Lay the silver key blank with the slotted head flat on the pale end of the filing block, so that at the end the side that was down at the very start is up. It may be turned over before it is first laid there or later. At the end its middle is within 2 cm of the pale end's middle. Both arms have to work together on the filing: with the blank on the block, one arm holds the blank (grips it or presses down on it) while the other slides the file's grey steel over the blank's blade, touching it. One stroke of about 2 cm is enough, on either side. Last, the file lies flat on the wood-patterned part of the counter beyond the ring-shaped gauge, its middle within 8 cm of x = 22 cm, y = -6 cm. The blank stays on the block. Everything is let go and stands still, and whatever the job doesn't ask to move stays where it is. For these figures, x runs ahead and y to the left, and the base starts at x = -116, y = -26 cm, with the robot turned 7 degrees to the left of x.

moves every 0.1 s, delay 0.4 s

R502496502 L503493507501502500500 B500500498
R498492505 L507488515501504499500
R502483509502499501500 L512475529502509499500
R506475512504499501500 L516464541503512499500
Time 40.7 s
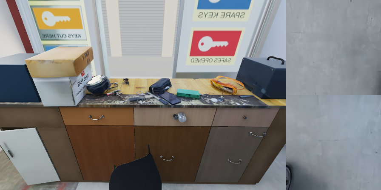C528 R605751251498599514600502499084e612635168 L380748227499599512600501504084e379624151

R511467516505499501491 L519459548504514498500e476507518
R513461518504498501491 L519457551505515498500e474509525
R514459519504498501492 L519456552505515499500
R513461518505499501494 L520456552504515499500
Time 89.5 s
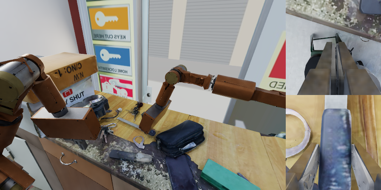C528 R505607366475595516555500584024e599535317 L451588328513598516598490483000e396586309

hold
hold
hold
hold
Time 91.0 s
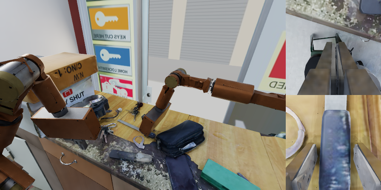C528 R505609367475595517555500584029e599536317 L451588328513598516598490483000e396586309

R515460491
R516460490
R512471493
R508482496
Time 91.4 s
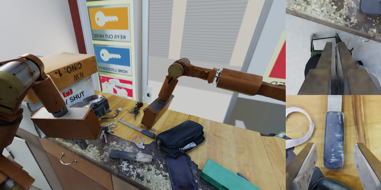C528 R508598365475595517554499584029e602531316 L451588328513598516598490483000e396586309

R503492498
hold
hold
hold
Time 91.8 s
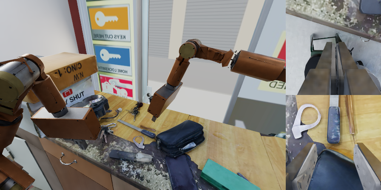C528 R513584362474595517554499584029e607523315 L451588328513598516598490483000e396586309

hold
hold
hold
hold
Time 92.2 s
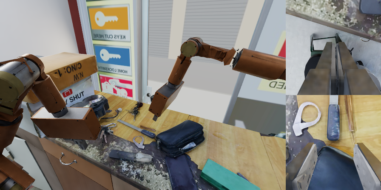C528 R514583361475595517554499584029e608522315 L451588328513598516598490483000e396586309

hold
hold
hold
hold
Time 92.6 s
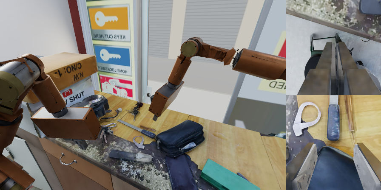C528 R514583361475595517554499584029e608522315 L451588328513598516598490483000e396586309

hold
hold
hold
hold
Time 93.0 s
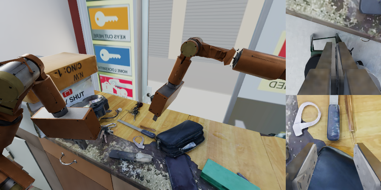C528 R514583361475595517554499584029e608522315 L451588328513598516598490483000e396586309

done
